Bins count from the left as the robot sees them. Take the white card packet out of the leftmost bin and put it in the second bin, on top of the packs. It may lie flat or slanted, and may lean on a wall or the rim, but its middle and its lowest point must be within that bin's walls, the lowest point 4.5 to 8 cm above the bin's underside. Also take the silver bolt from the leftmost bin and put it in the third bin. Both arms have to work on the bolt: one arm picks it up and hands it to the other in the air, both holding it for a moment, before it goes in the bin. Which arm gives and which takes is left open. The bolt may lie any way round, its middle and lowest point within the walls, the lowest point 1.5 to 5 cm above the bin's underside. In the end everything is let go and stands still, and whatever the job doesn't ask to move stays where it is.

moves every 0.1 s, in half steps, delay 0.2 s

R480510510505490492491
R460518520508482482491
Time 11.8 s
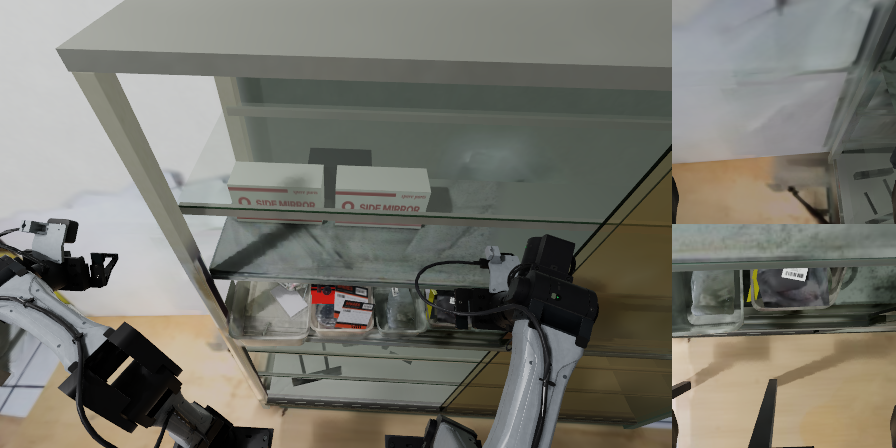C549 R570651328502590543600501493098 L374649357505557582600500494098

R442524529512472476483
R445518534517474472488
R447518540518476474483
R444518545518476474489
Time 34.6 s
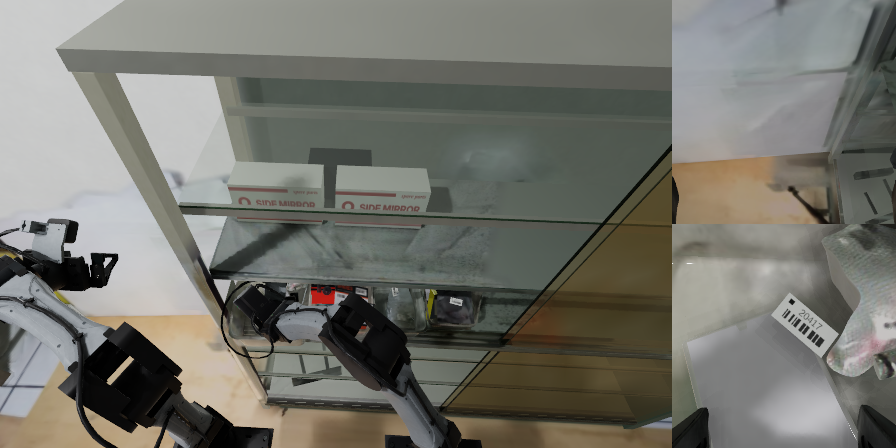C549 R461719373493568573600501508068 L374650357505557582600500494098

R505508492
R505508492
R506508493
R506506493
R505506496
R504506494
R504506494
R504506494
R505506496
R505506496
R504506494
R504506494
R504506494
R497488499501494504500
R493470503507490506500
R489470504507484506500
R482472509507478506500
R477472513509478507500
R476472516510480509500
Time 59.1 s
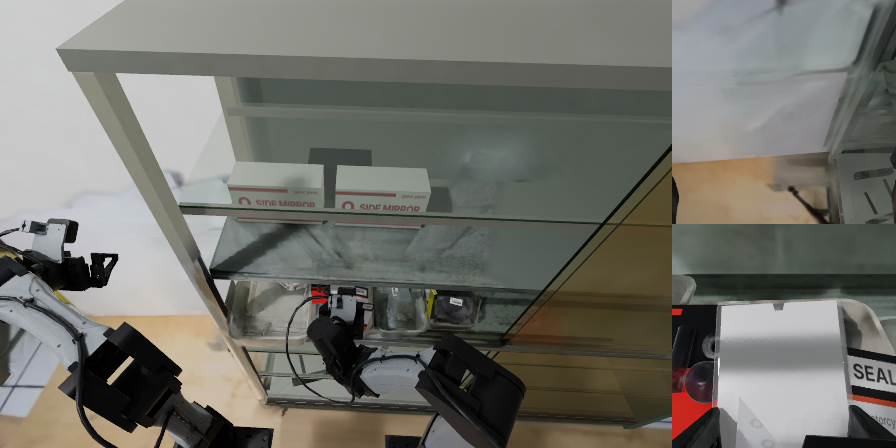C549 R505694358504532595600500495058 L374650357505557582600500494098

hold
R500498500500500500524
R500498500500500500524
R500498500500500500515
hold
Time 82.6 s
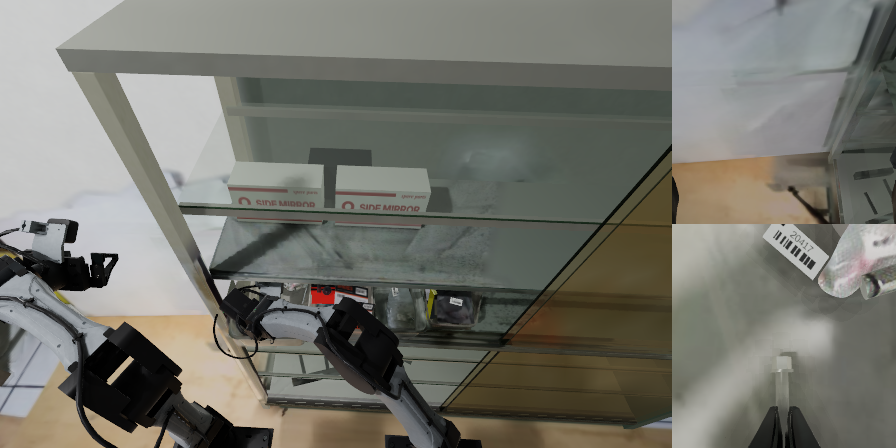C549 R462719364505579561600492502006 L374650357505557582600500494098

R508406533531478486500
R508410533529484491500
R505420530525492497500
R504428526520500501500
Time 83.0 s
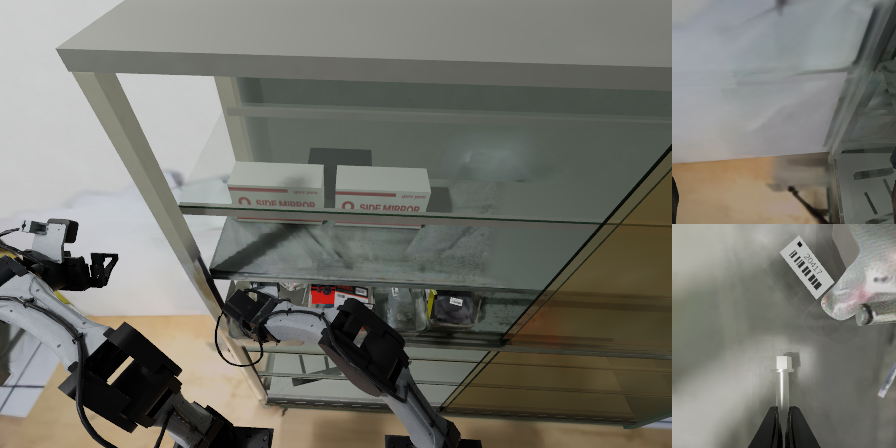C549 R463717364504575566596478519006 L374650357505557582600500494098

R502436523519504504500
R502442523517506506500
R502442523516506507500
R502442523516506507500
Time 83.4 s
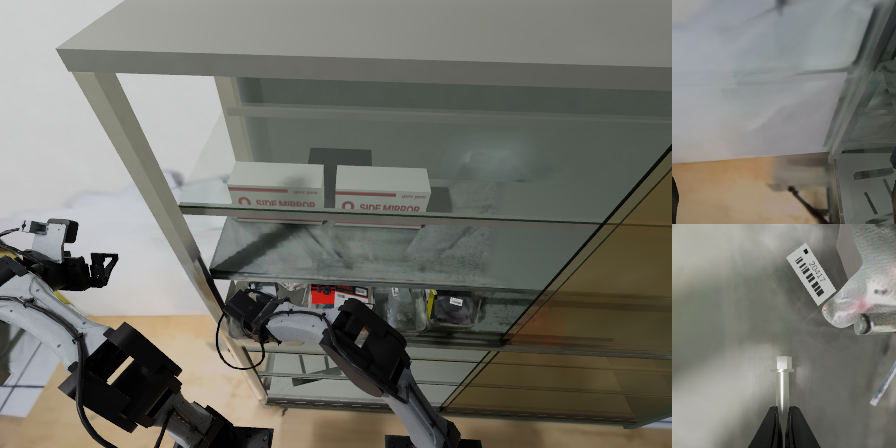C549 R463717365504575567594474523006 L374650357505557582600500494098

R502440523516506507500
R502440521516506507500
R502442521516506507500
R502442521516506507500
R502442523516506507500
R502440523516506507500
R502440521516506507500
R502442521516506507500
R502440521516506507500
R502440521516506507500
R502440521516506507500
R502442521516506507500
R500500500500500500500
R500500500
hold
R503496503
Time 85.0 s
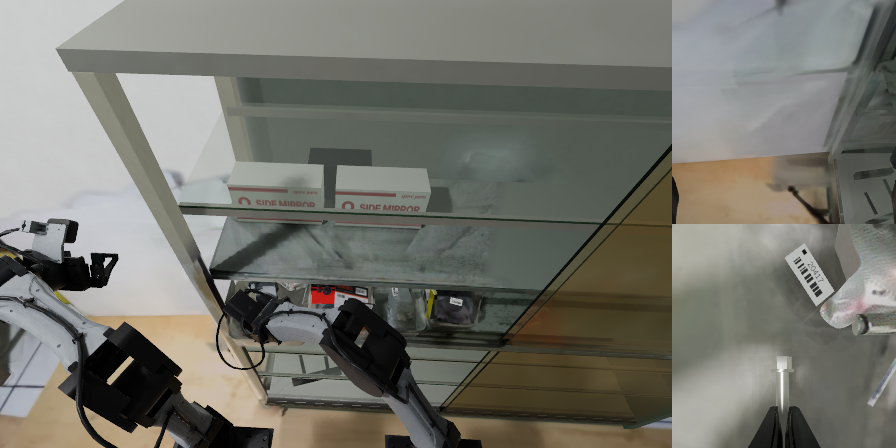C549 R463717365504574567594474524006 L374650357505557582600500494098

R501496504
R504494505504498499500
R505488509505492492500
R508482514509482484500
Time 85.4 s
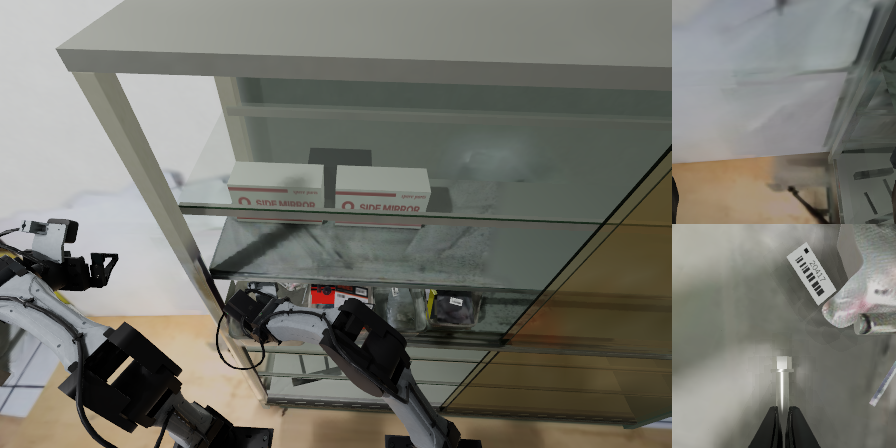C549 R463717365504575566594474524006 L374650357505557582600500494098

R512474521512472476500
R516464524516464470500
R523458526521462464500
R525452527522464464500
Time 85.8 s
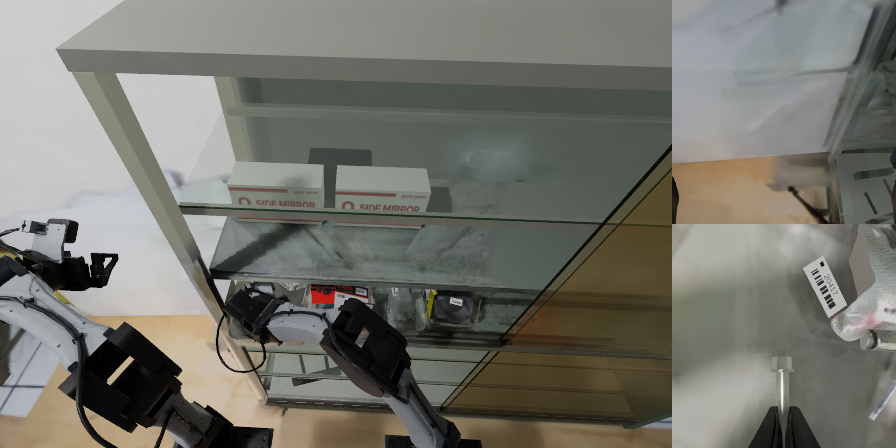C549 R462716365502573568588467533006 L374650357505557582600500494098

R519448527522468468500
R513448523519478478500
R508450521517488489500
R503450518515496499500
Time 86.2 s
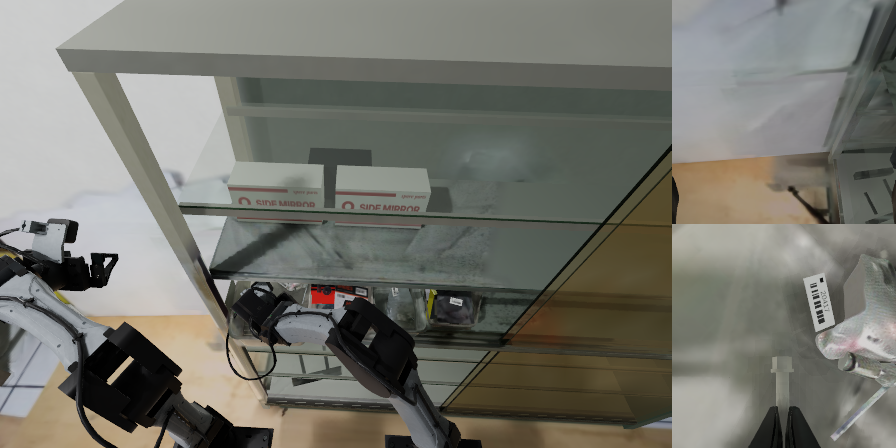C549 R465716367501570571573451548006 L374650357505557582600500494098

R500448517515500505500
R499448515514504508500
R499448515514504509500
R499448515515506511500
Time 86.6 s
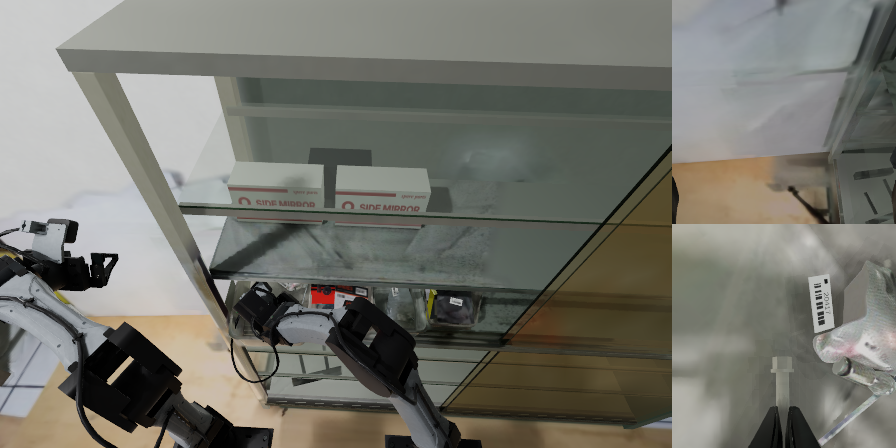C549 R465716367502570572566446551006 L374650357505557582600500494098

R500448517515506511500
R500448517513506512500
R499448515513506512500
R499448515513506512500
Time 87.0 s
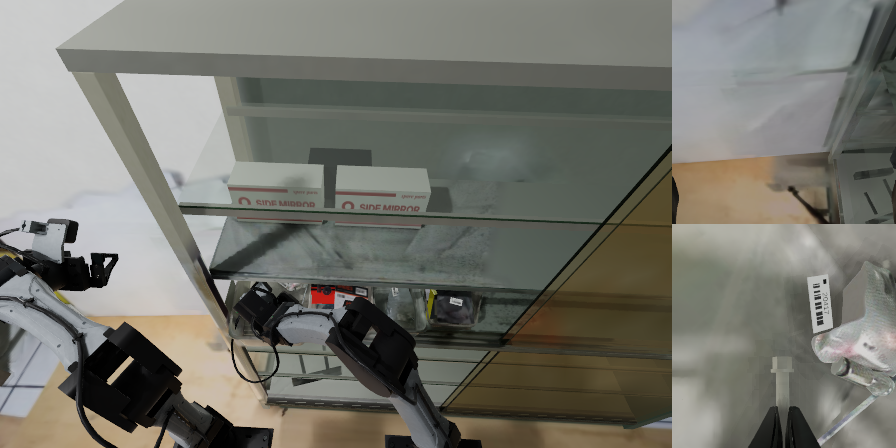C549 R466716367502569572566445551006 L374650357505557582600500494098

R499448515513506512500
R499448515513506512500
R499448515513504512500
R497450514513504512500
R493456516511504511500
R493464516510504509500
R494468513509504507500
R494468513508504510500
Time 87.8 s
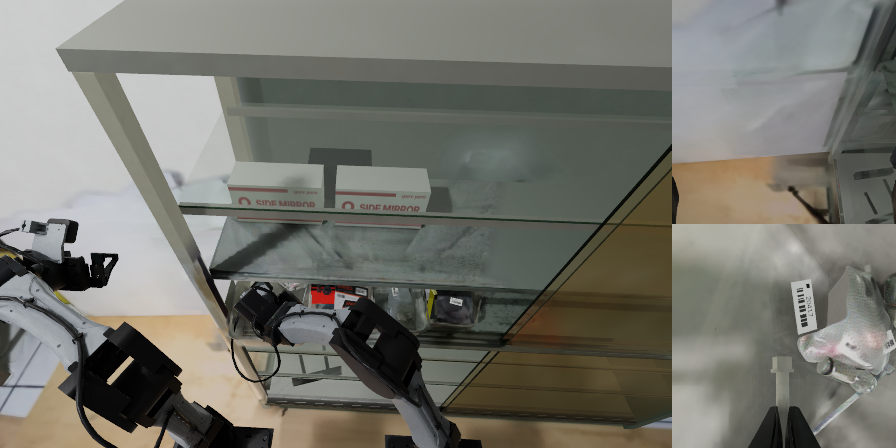C549 R466713367501568573567445550006 L374650357505557582600500494098

R492470514508504510500
R492470514508502510500
R492470514508502510500
R492470514508504510500
R494470513507504508500
R494470513507502508500
R494470513507502508500
R494470513507504508500
R493458516510494505500
R493446520513484499500
R495444519513472491500
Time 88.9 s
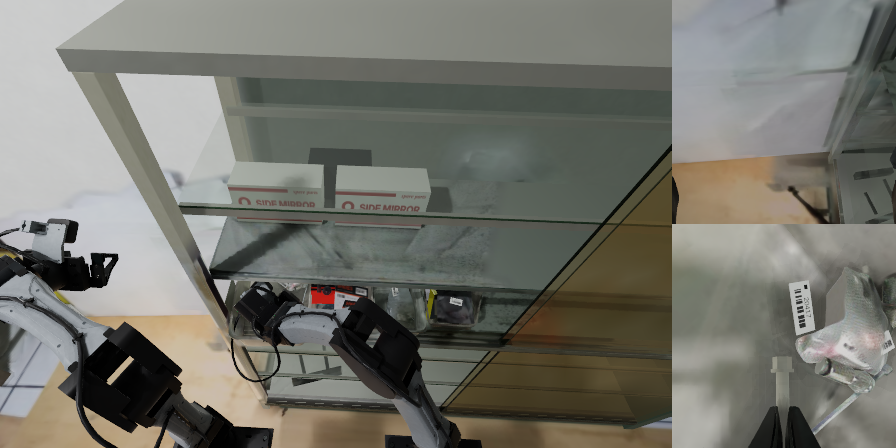C549 R466713368501568574567444550006 L374650357505557582600500494098

R494444517513464484500
R492450514512458480500
R491456510509456479500
R490456508508456482500 L526500484501506502492
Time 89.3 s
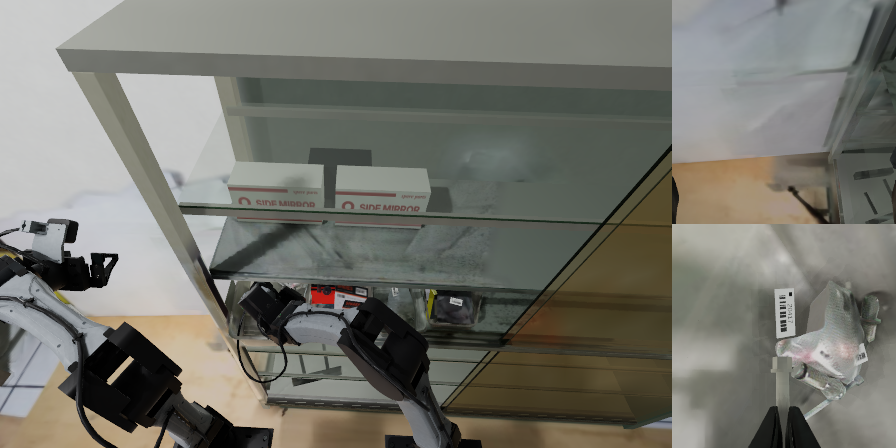C549 R468710368499566576555437555006 L374650357505557582600500494098

R489454504509458484500 L552500467500512504492
R486456503509466490500 L558498463500512504495
R483456496506470493500 L571490456501516508485
R481460490505474496500 L576490453504520511486
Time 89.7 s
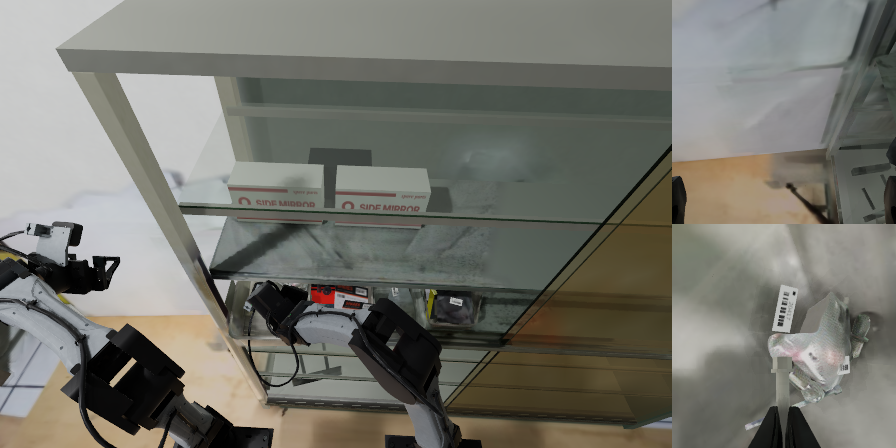C549 R469708368493566575534431564006 L377651355507558581600500492091

R483460483504476499500 L588498449502522510492
R484464487504482500500 L567500463502518506500
R488468485503484501500 L568500465503518507485
R487472482503486501500 L574502463503518507486
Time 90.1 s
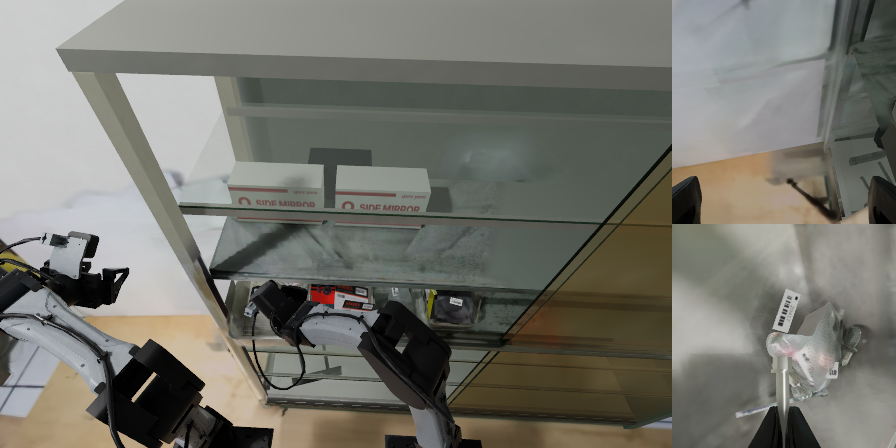C549 R469706366489566574523429566006 L386649349509558581599506485077

R488474475500484500500 L585506454503520507493
R485468472500484500500 L595500453506522510485
R482464470501484502500 L598500454506522510485
R482462470501486504500 L597504456505522509492
